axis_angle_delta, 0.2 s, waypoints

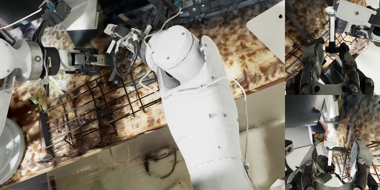R 591 -39 114, 69 55 -47, -27 -40 -88, 71. L 543 7 127, 17 -63 -76, -40 -75 53, 29. Camera 80 -238 853, 43 21 -88, -19 -93 -31

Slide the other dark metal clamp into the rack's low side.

right position: -0.2 -0.3 -0.3; rotation: -0.50 0.74 -0.45 0.5; gripper: 7.2
left position: 0.0 0.0 0.0; gripper: 0.0
